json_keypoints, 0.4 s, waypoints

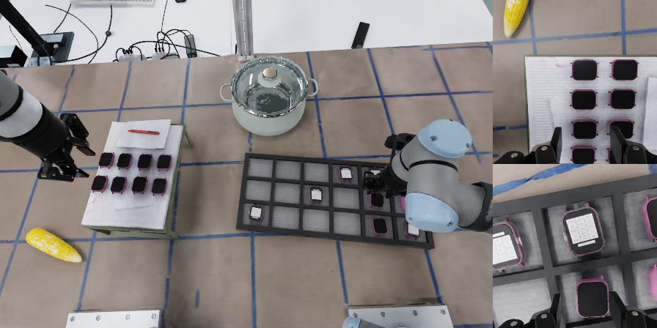R 410 -367 65, 0 0 -100, -28 -96 0, 49. L 428 345 297, 0 0 -100, 100 -7 0, 49. Camera 178 -25 813, 41 4 -91, -2 -100 -5
{"right": {"points": [409.4, -366.9, 184.6, 419.6, -334.5, 64.5, 400.2, -400.5, 64.8]}, "left": {"points": [428.1, 345.8, 417.0, 462.3, 342.9, 296.9, 393.2, 348.1, 297.0]}}

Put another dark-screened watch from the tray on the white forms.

{"right": {"points": [398.5, -374.7, 179.0, 408.7, -342.0, 58.9, 389.0, -408.3, 59.1]}, "left": {"points": [428.1, 345.7, 416.9, 462.2, 342.9, 296.8, 393.3, 348.1, 297.0]}}
